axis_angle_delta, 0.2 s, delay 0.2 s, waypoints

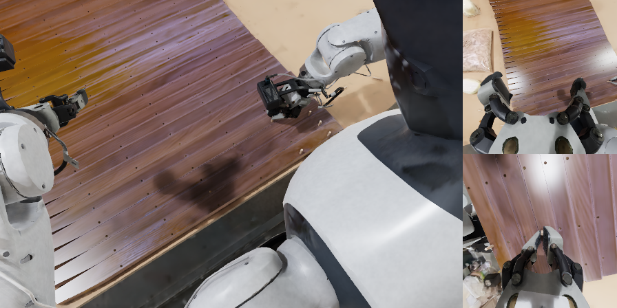R 358 -103 42, 14 53 -84, 97 -26 0, 4. L 453 348 341, 77 -21 -60, -26 -97 1, 120. Camera 10 274 807, 37 -26 -89, -56 -83 1

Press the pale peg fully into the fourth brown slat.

right position: -0.2 -0.2 -0.8; rotation: -0.50 0.48 -0.72 0.4; gripper: 0.0
